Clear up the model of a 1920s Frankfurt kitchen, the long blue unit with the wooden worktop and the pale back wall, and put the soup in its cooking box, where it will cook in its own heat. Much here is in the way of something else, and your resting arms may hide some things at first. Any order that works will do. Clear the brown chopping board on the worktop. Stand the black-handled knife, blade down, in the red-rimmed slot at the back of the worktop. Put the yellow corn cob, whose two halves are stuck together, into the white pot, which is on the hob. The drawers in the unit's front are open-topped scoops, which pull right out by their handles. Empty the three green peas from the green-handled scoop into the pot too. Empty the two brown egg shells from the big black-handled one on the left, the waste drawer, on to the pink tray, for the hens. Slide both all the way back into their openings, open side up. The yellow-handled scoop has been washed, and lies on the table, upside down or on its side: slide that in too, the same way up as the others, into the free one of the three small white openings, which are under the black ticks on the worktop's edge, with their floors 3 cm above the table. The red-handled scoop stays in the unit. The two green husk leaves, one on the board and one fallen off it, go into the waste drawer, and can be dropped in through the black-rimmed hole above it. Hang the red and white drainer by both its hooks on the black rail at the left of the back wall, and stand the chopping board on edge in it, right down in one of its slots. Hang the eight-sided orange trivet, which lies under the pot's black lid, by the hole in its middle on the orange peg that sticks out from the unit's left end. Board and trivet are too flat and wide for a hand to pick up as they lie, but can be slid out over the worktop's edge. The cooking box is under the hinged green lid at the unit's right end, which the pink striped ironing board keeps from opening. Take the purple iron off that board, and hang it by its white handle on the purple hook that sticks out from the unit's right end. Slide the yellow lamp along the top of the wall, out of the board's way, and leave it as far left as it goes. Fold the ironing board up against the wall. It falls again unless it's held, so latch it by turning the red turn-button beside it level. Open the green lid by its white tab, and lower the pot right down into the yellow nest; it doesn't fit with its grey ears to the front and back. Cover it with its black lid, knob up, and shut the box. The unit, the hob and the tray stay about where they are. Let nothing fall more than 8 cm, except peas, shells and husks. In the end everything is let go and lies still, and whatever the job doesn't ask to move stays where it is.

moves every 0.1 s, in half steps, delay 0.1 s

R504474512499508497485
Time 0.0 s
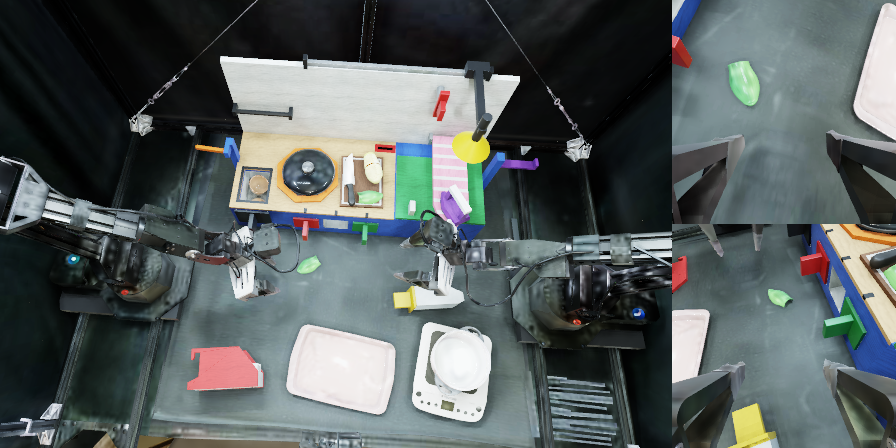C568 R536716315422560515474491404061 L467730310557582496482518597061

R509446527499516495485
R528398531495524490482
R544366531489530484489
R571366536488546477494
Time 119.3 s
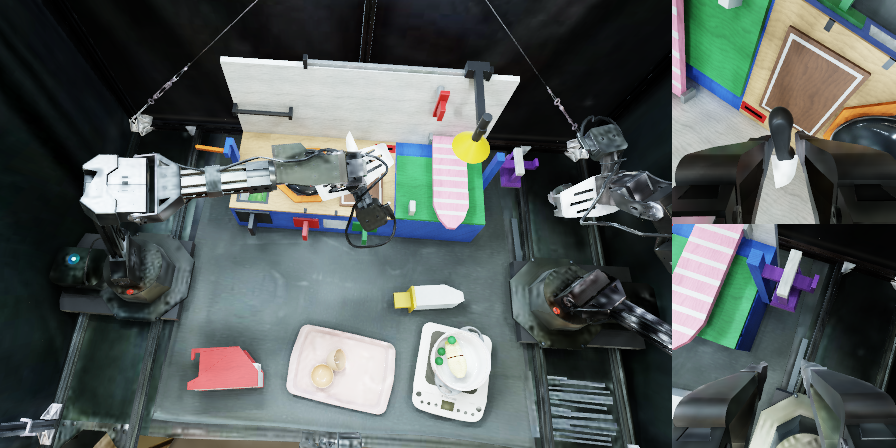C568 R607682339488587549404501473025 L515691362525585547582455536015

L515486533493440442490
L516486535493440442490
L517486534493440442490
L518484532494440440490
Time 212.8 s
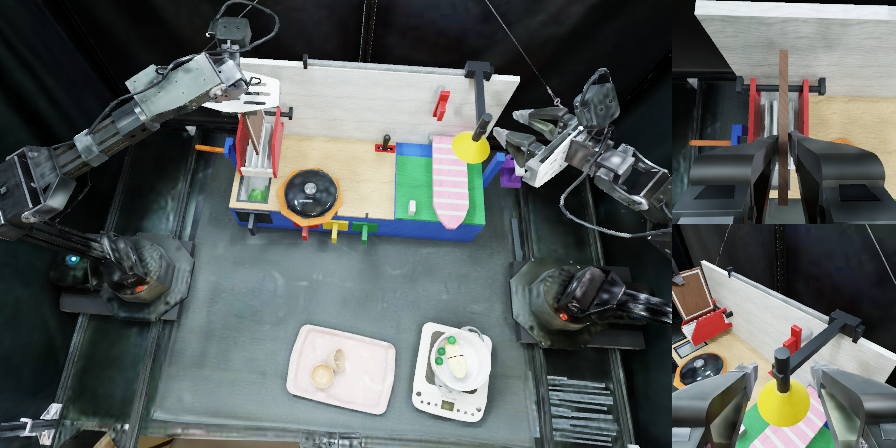C568 R570646354439533572423500436040 L460667372504589546400501506005

R494524506497500493500 L502500508
R493524508497502493500 L499498509
R497522510499502495500 L502498508
R495524509498502492500 L502500508
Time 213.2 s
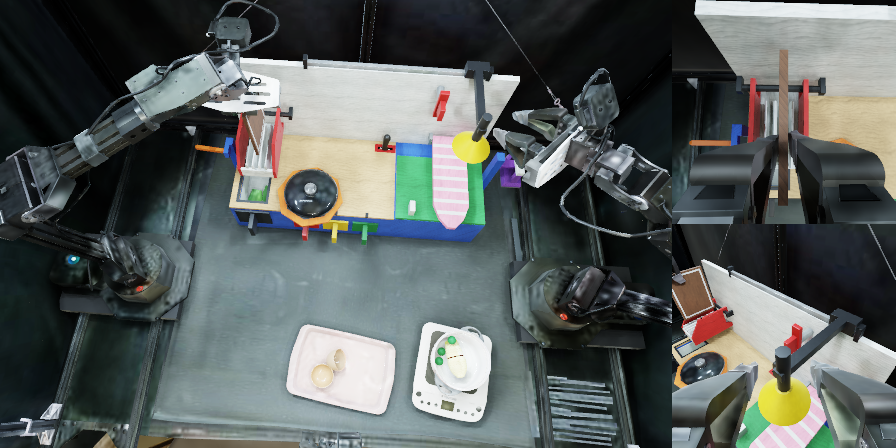C568 R570646353439533572424500435040 L460667372504589546400501506005

R495526509498502492500 L502498508
R496526507498500492500 L502498508
R494526506497500493500 L500500507
R494526506497502493500 L500500507
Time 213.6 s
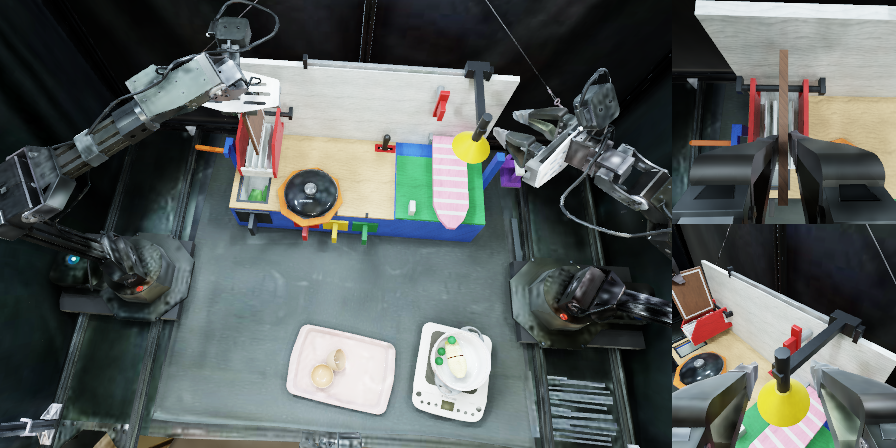C568 R570646353439532572424500435040 L460667372504589546400501506005

R498528508495502492500 L499498509
R496528507495502492500 L499498509
R496528507496502491500 L502498508
R496526507498502492500 L502498508
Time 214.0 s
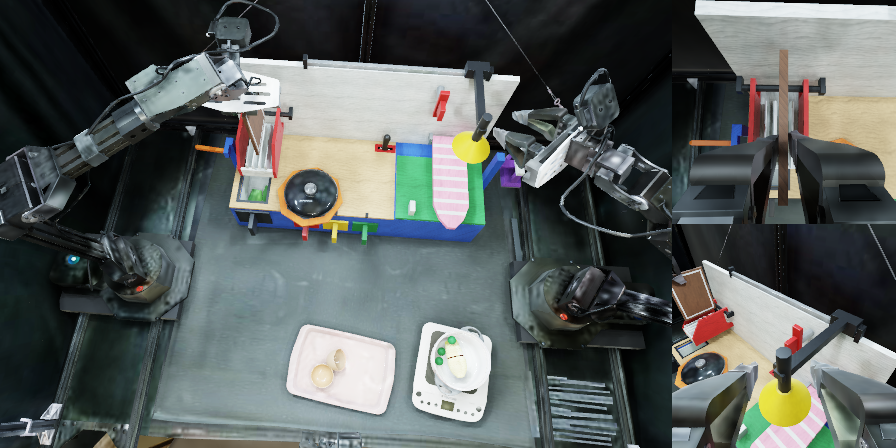C568 R570646353439533572424500435040 L460667372504589546400501506005

R496524507497502493500 L502498508
R494526506497500493500 L499498509
R494524506497500493500 L499500509
R494526506497500493500 L500500507
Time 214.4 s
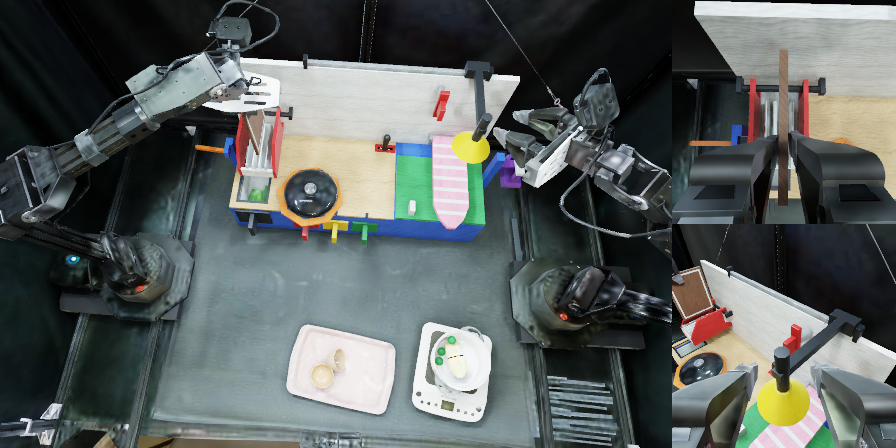C568 R570646354439533572424500436040 L460667372504589546400501506005

R496526507497502493500 L500498507
R497526510498502492500 L500498507
R496526507498502492500 L500498507
R496526507498502492500 L500500507
